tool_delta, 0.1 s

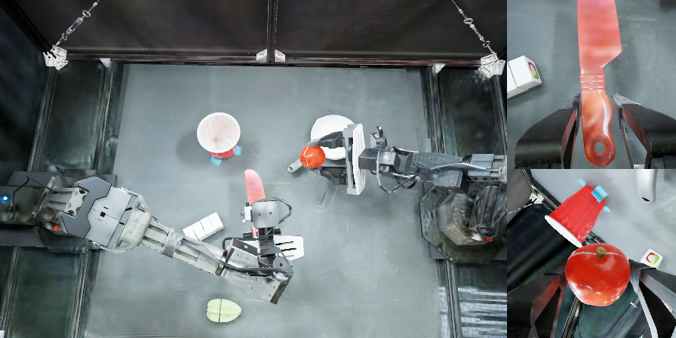R 121 890 306, -83 48 28, 15 67 -73, 52. L 0 929 146, -11 81 58, 99 4 13, 27. Camera 1028, -1 95 30, 100 1 0

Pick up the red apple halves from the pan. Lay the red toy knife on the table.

R495478517507497507493 L458516530498511498493
